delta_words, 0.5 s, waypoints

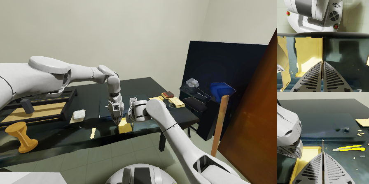R -48 517 607, -18 70 69, 97 0 25, 2. L -145 553 603, -2 100 9, -97 0 -26, 3. Base. Camera 578, 0 46 89, 100 0 0

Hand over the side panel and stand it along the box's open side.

R right 1 down 16 away 1 tipaway 0 close 2 L away 1 cw 1 close 3 B500500500
